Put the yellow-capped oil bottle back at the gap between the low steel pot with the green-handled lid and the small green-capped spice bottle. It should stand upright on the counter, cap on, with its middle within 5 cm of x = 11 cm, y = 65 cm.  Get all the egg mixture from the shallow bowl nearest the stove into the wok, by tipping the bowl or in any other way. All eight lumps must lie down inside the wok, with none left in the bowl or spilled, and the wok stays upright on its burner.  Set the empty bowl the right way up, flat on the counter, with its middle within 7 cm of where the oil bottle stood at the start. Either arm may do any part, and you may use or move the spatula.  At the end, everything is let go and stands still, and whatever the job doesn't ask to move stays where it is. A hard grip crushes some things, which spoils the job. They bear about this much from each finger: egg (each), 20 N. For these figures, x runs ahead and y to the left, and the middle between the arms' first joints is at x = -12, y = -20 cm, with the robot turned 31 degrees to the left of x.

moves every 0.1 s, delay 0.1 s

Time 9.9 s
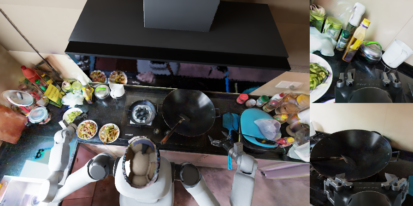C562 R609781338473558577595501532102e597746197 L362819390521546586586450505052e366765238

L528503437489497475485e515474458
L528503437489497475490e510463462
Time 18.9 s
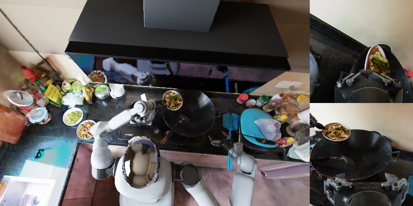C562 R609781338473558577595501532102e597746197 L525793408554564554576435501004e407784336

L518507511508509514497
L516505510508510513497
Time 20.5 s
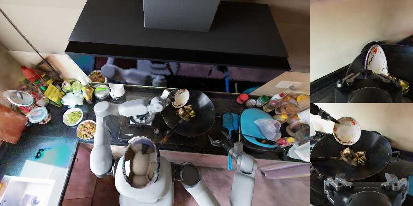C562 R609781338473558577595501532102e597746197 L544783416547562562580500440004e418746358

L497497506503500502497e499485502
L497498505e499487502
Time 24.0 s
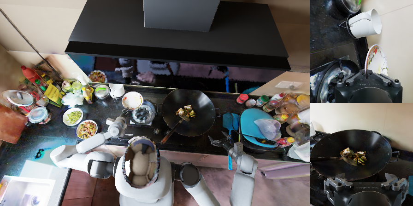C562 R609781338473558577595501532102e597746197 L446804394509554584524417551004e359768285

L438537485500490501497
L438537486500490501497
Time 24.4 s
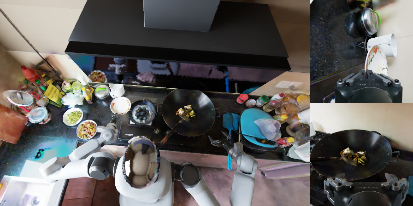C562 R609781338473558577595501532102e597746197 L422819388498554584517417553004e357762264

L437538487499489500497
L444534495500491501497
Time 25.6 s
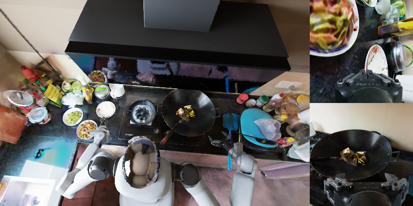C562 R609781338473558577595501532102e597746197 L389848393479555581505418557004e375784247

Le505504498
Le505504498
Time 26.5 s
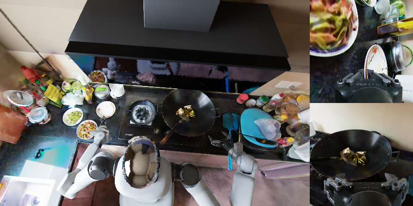C562 R609781338473558577595501532102e597746197 L389848393479554581505417556010e376785247

hold
hold
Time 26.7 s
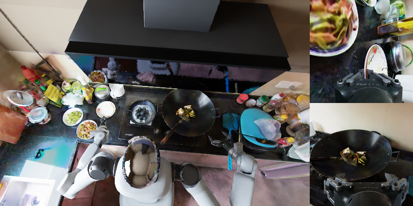C562 R609781338473558577595501532102e597746197 L389848393479554581505417556008e376785247

hold
L501498495500500500508
L502495491500500500508
L505487483500500500506
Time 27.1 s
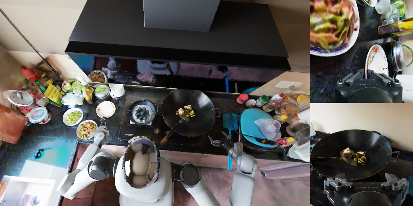C562 R609781338473558577595501532102e597746197 L389848392479555581505418557012e376785246

L506481478e508494475
L508470477501500500511e509492471
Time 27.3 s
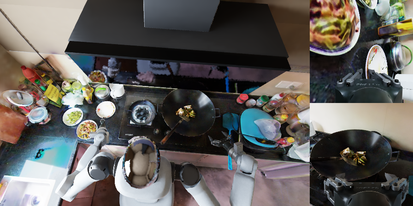C562 R609781338473558577595501532102e597746197 L389847389479555581505418557015e376783243

L508461478501500499511
L508449482501500500524
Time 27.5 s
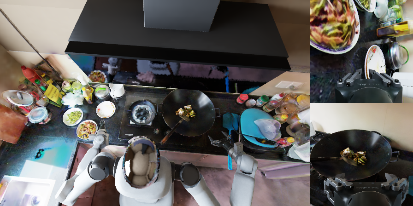C562 R609781338473558577595501532102e597746197 L391840383478555581505418557021e378781236

L508445482501500500518e503484478
L508452488501501500520e508492481
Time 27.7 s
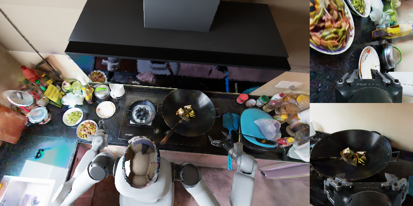C562 R609781338473558577595501532102e597746197 L392831379478555581505418557035e377777232

L506465490501500499511
L503481496501500500506
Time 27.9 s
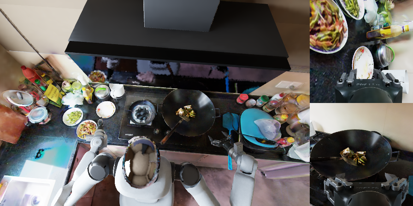C562 R609781338473558577595501532102e597746197 L393824377478555581505418557044e379776229

L503493498
hold
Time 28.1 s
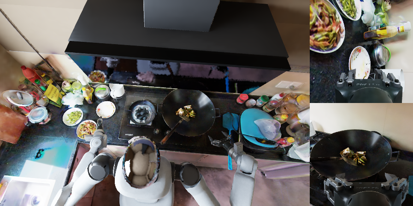C562 R609781338473558577595501532102e597746197 L394820376479554581505417556049e379775227

hold
hold
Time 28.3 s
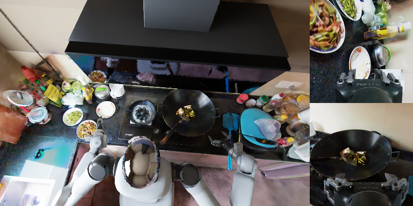C562 R609781338473558577595501532102e597746197 L394820376478554581505417556049e379775227

hold
hold
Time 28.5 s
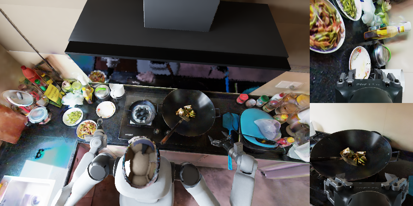C562 R609781338473558577595501532102e597746197 L394820376478554581505417556049e379775227

hold
hold
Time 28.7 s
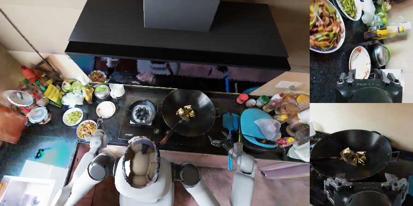C562 R609781338473558577595501532102e597746197 L394819375478554581505417556049e379775227

hold
hold
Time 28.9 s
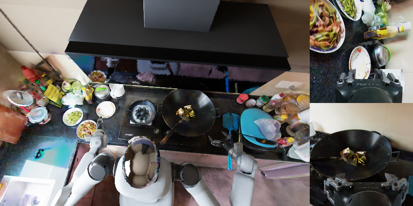C562 R609781338473558577595501532102e597746197 L394819375478554581505417556049e379775227

hold
hold
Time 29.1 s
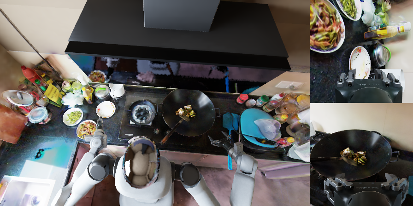C562 R609781338473558577595501532102e597746197 L394819375478554581505417556049e379775227

hold
hold
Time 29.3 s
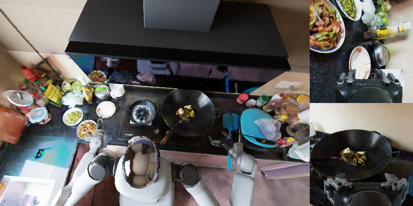C562 R609781338473558577595501532102e597746197 L394819375478554581505417556049e379775227

done
